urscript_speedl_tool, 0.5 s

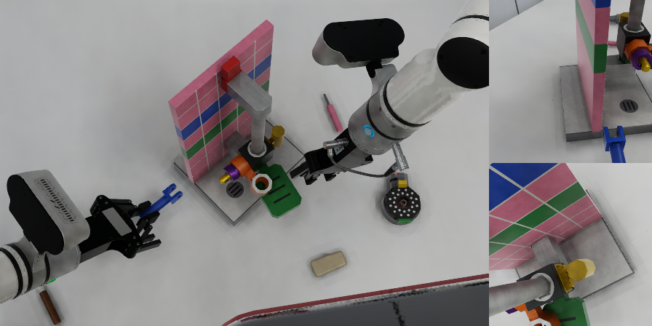R 101 728 263, -30 95 -2, 92 29 28, 23. L -134 770 220, 57 66 50, 65 1 -76, 11. Camera 831, 0 93 36, 100 0 0

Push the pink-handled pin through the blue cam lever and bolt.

speedl(in_tool([0.032, 0.046, 0.001, -0.16, 0.12, -0.05]), a=5) # right
rq_move(163) # right
speedl(in_tool([0.033, 0.018, -0.007, 0.01, -0.02, 0.00]), a=5) # left
rq_move(255) # left
